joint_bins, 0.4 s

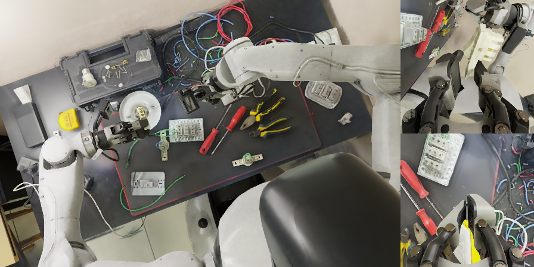R joints 12 -69 -18 -86 -6 -30 44, 411 54 127, -5 49 -87, 99 11 1, 2. L joints 41 -26 -26 -73 -70 -8 -79, 384 239 169, 2 -98 -17, 29 -16 94, 13. Camera 250 111 1110, 6 -2 -100, -34 -94 0

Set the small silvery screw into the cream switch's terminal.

110 157 140 117 107 120 75 0 124 129 133 128 126 127 129 0
